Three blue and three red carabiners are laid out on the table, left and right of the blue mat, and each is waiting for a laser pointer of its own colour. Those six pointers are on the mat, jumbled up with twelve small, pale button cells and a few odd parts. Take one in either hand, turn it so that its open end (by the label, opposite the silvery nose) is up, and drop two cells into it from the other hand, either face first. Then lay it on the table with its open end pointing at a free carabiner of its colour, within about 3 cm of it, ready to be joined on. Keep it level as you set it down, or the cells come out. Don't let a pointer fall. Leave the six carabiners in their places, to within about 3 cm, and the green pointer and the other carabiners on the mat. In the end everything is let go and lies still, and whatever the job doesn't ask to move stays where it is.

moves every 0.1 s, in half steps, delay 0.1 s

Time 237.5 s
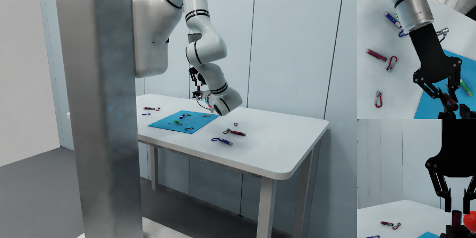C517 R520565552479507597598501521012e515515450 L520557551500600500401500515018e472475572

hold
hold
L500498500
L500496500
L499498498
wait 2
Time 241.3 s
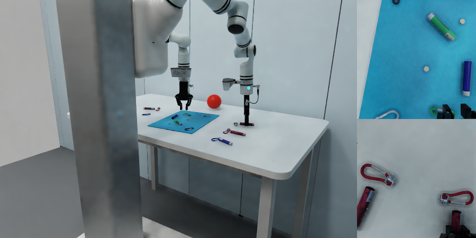C517 R577604551506600498524500597012e552490512 L505594591500600500404500530022e455491585

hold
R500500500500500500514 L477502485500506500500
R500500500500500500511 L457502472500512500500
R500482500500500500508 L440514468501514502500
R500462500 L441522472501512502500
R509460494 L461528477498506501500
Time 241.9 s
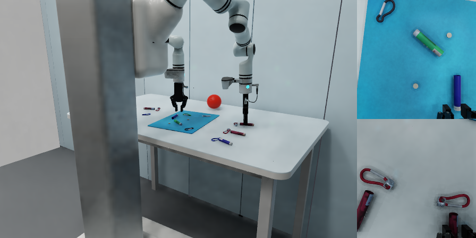C517 R576601552505600499524500597022e553489512 L497596585500600500407500537022e448494589

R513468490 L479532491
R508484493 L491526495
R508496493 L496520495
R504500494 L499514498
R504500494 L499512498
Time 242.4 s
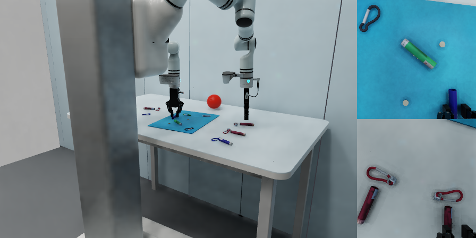C517 R577596552506600499524500597022e557485509 L493602583500600500407500538022e444497589

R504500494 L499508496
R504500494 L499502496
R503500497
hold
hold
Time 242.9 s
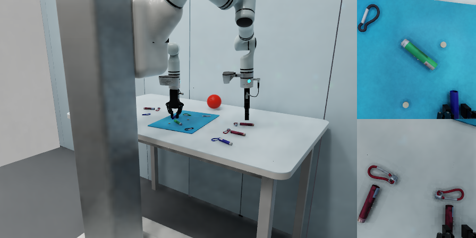C517 R577596551506600498524500597022e558484509 L493603583500600500408500538022e444498588

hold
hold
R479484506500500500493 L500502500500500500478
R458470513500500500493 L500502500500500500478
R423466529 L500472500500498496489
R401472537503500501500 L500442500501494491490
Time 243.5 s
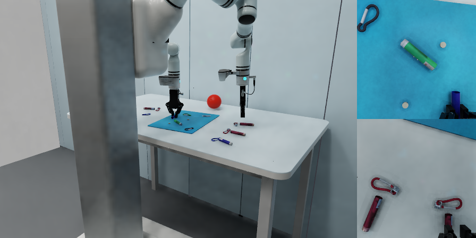C517 R571593552506600498526501597016e559482509 L493602582501600500407501538012e441498589

R382480545502498506500 L497434508496478469490
R381488541502498506500 L494438513491464450490
R376496541502500506500 L477450518477456449490
R374500541 L476456516469456450490
R373508542501498504500 L474462515461452455490
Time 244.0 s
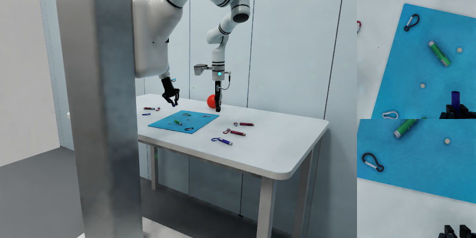C517 R545589561503600499529500596016e555480516 L494587581532594494407533516012e415498598

R370514541502500506500 L473464507453452458490
R389522534 L474466510448450461490
R403528528 L472470511441448465490e414520418
R436530517 L475468514437446467490e439544395
R459528510 L480468497432448465490
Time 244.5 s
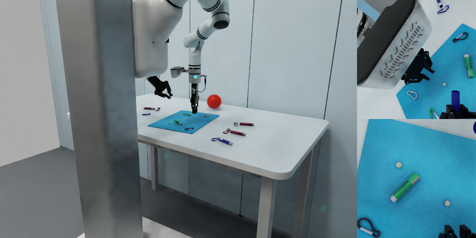C517 R518594570501600500531500595016e539486528 L489577584570568481430561462012e383499584

R484516504 L479468496432450465490
R492506501 L480466499432452465490
L479466502435456461490
L478464504436460459490
L478464504443466460490
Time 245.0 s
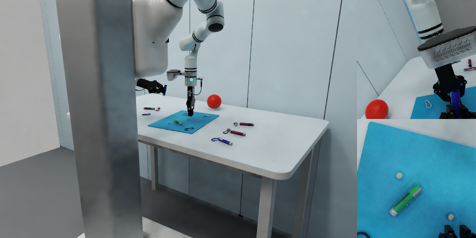C517 R513597571500600500530500595016e534488529 L483569584594531487476536410012e380510560

L479464506451470464490
L483472505465480473490
L487480505477488481490
L496488506490494491490
L501496504
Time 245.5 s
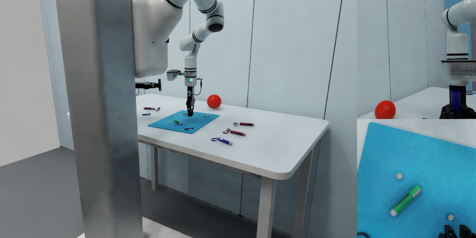C517 R513597571500600500530500595016e534488529 L477561585600501503503500400012e387516555

hold
hold
hold
R493514505
R488528507
R484528504
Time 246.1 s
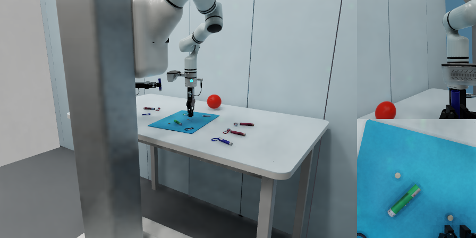C517 R513599572501600500529499596016e532489529 L477561585600500503503500400012e387516555

R487522501
R492514501
R493510499
R495506498
R497502499
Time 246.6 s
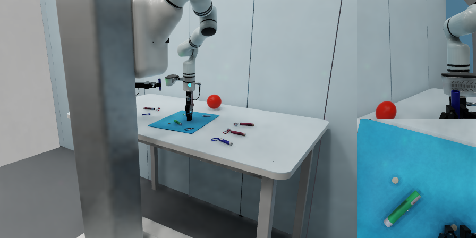C517 R512603573501600501529499596016e527492529 L477561585600500503503500400012e387516555

hold
hold
R497500499499500503485
R497500499499500503485
R499502498498502501493
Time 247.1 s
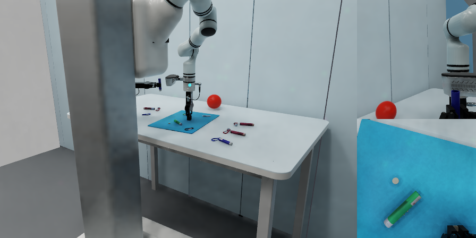C517 R511603573500600500529500596008e527492529 L477561585600500503504500400012e387516555

R499502498500502500493
R497500499500500500493
R496466500
R494434500
R491394514
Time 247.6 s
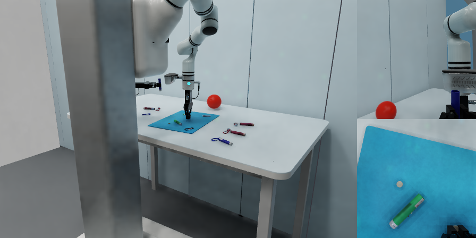C517 R510600571499600499530501595008e529490530 L477561585600500504504500400012e387516555

R487372520
R470366527
R462368528
R440376533
R428386535
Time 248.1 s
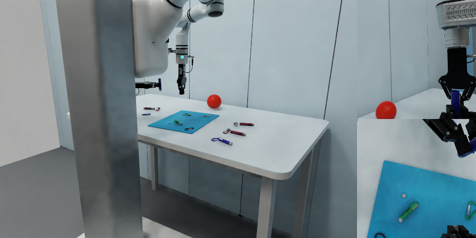C517 R501569576499600499531501595008e532473535 L477561585600500504504500400012e387516555

R417414535
R410438534
R426470525
R446492515
R474500506
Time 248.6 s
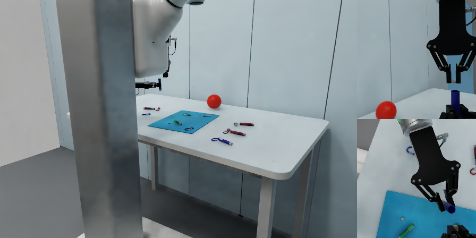C517 R482552584499600500530500595008e515463542 L477561585600500504504500400012e387516555

R489500500
hold
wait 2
R489504504
R477510507
R480508504
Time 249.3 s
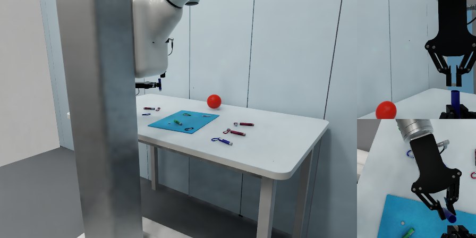C517 R479553585500600500530500595008e511464542 L477561585600500504504500400012e387516555

R491504499
hold
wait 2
R500500500500500500514
R500500500500500500508
R500500500500500500505
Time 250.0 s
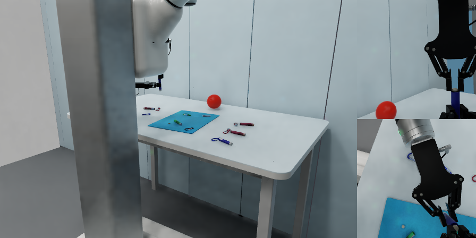C517 R477554585500600500530500595013e508464542 L477561585600500504504500400012e387516555

hold
hold
hold
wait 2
R530498488
R559496476
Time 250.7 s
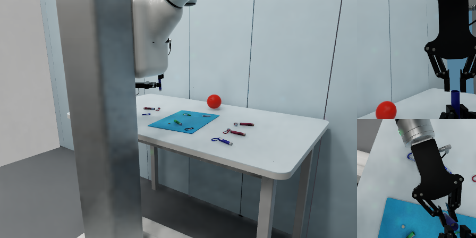C517 R477554584500600500529500596016e510465542 L477561585600501504504500400012e387516555

R585514449500492500500
R590532423500484500500
R560568412500480500500
R525594417501480502500
R493612429499478503500
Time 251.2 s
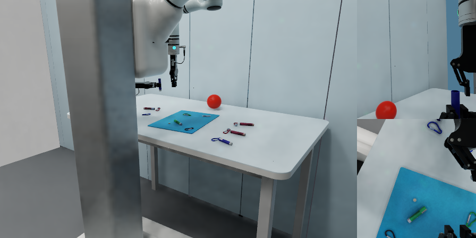C517 R494564568501600500517499599016e532470536 L477561585600501504504500400012e387516555

R484622444499480503500
R478618461499486503500
R481610475499492503500
R487580488
R492552490
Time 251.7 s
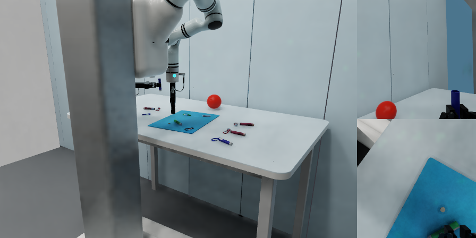C517 R492592558500600500504500600016e532486531 L477561585600501504504500400012e387516555

R495524498
R499508498
hold
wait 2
R491514499
R483528500
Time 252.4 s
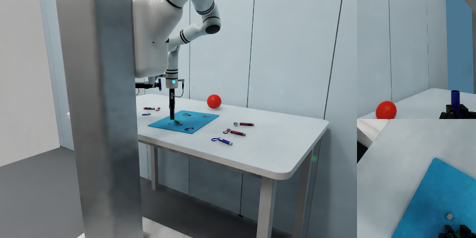C517 R491598557500600500504500600016e530490530 L477561585600501504504500400012e387516555

R482530498
R488524498
R497516497
R499512496
R499506498e496514491
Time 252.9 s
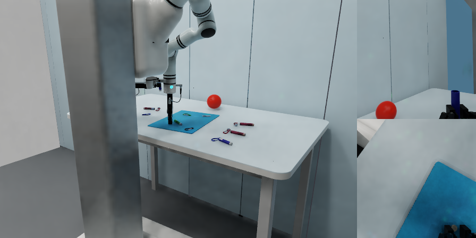C517 R488603557500600500504500600016e526494529 L477561585600501504504500400012e387516555

Re497510493
hold
hold
hold
R501502497500502500484
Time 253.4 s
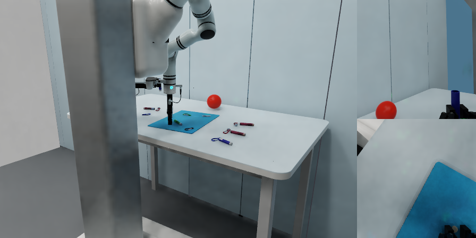C517 R488603558500600500504500600016e525495528 L477561585600501504504500400012e387516555

R499502498500502500484
R498500501500500500493
R499500503500500500493
R501500502500500500493
R501468504
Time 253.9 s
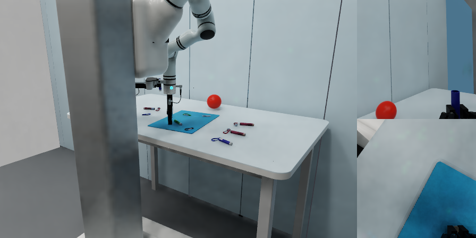C517 R488604557500600500504500600008e526494528 L477561585600501504504500400012e387516555

R503436507
R510400524500508500493
R517380536499516498493
R519374553501518497493
R517376558501520497493
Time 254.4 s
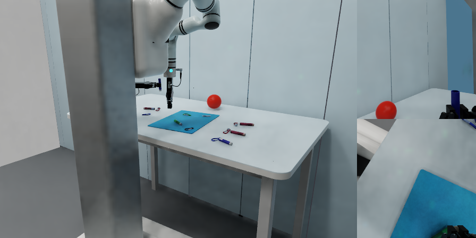C517 R488582562498600499513501599008e530484533 L477561585600501504504500400012e387516555

R508382568501522497493
R500386575501522497493
R476410574501514497493
R456432567501508497493
R449466540
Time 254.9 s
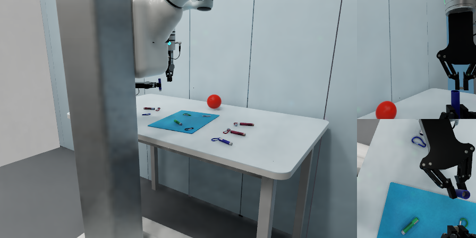C517 R488557578499600500529500596008e524469540 L477561585600501504504500400012e387516555

R454490520
R474502506
R489500500
hold
hold
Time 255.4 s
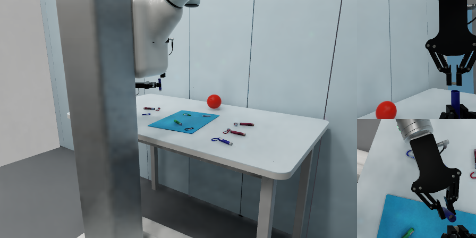C517 R480553584500600500530500595008e512465542 L477561585600501504504500400012e387516555

R488504503
R478510504
R481508501
R490504497
hold
hold
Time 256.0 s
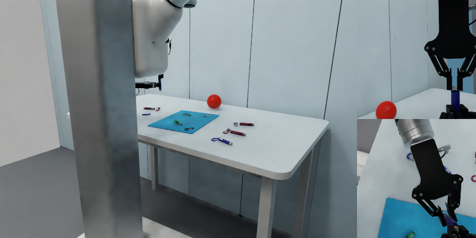C517 R477554585500600500530500595008e508466542 L477561585600501504504500400012e387516555

hold
R498500501500500500514
R500500500500500500510
R500500500500498500507
hold
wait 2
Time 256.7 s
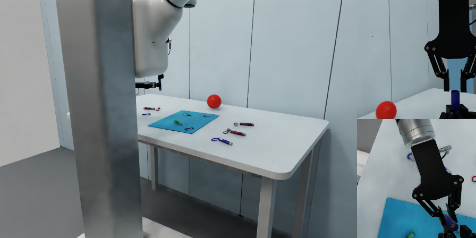C517 R477554585500600500529500596017e510466542 L477561585600501504504500400012e387516555

R500498500
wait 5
R525494481 L486502512501508513490
R551492460 L468506523501518523490
R590492440 L452518536505528539490
R610492426 L453526538507538549490
R622496421 L456524541516542550490
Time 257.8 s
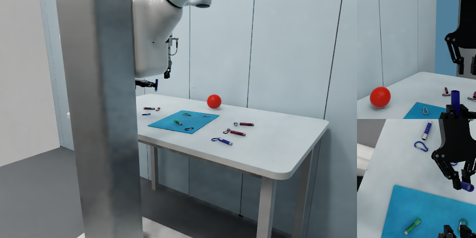C517 R488552575500600500528500596017e526466538 L471563590597520488488498401012e380509564

R621500420 L460528540517544549490
R620504418 L463528536521544548490
R620506418 L466528539525544546490
R610508424 L469532536527544547490
R599510430 L472532539531542546490
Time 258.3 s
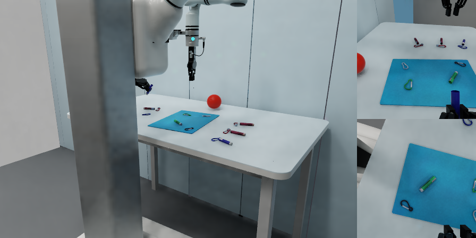C517 R516552554500600500528500596017e555467520 L461571598568562462452499412012e381492590

R572508450 L474536538537540543490
R549506466e528510446 L474540538540540542490
R522504485e512512471 L474544538543538539490e546472533
R509504490 L477548539545536538490e549484526
L479558534546536535490
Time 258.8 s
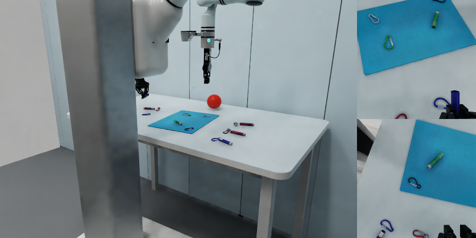C517 R529553545500600500529500596017e565468506 L453583606524593472426499433012e393481602

L487562531547536533490
L494562522534526521490
L501560514521520509490
L497550510510508504490
L500538500
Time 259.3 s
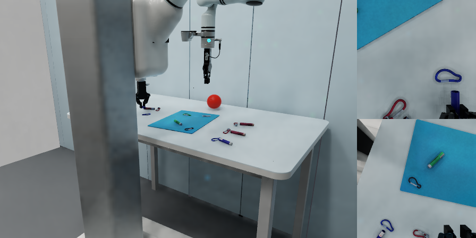C517 R529553545500600500529500596017e565468506 L449598613500600499413499450012e405484605

L503526501
L499520498
L500510500
L499504498e495510493
Le494508496
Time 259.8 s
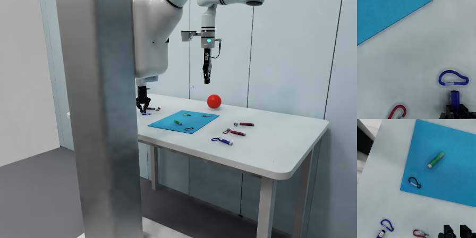C517 R529553545500600500529500596017e565468506 L449603613500600500413500451012e407488603

hold
hold
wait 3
L500500500500500500514
L500500500500500500512
L500500500500500500509
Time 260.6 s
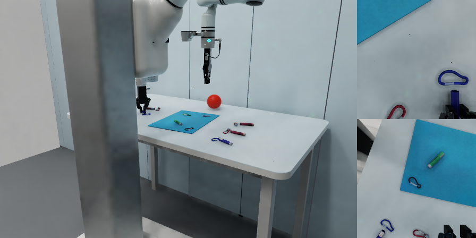C517 R529553545500600500529500596017e565468506 L449603613500600500413500451018e406488603

hold
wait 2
L500468500
L500438500
L499412507
L497400508
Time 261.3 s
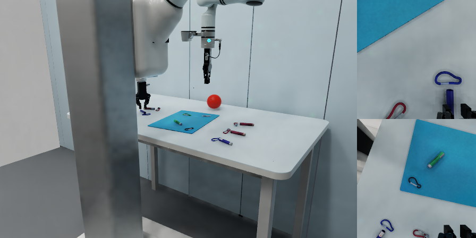C517 R529553545500600500529500596017e565468506 L449595612500600499413500451022e404484604

L497422510
L497448510e484476504
L497476503e491494499
L496494501
L496500500
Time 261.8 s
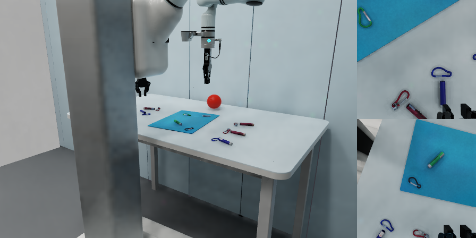C517 R529553545500600500529500596017e565468506 L449581613500600500413500451022e401476607

hold
hold
hold
hold
hold
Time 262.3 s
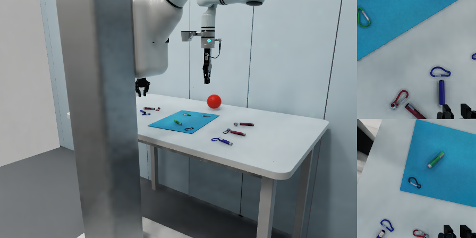C517 R529553545500600500529500596017e565468506 L449581613500600500413500451022e400476607

hold
hold
hold
hold
hold
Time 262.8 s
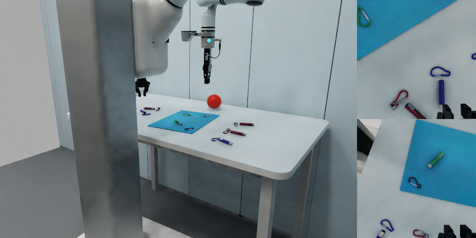C517 R529553545500600500529500596017e565468506 L449581613500600500413500451022e400476607

hold
hold
hold
hold
hold
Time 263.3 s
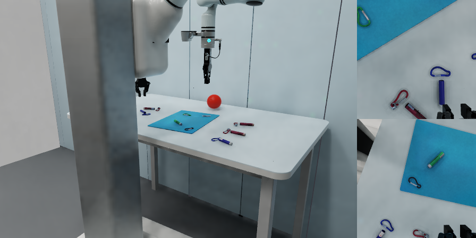C517 R529553545500600500529500596017e565468506 L449581613500600500413500451022e400476607

done
